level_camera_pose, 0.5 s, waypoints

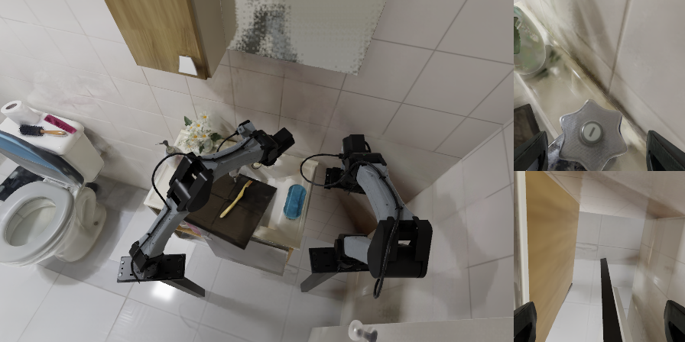R 278 863 407, 3 98 21, 99 0 -16, 84. L -51 862 572, -44 62 65, 82 -2 57, 67. Camera 965, -1 88 47, 100 1 0
R569716352503598521599500484084 L487715393456562565582498557067

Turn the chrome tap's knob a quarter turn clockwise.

R569716352503598521599500484085 L486719395455562564583501556027
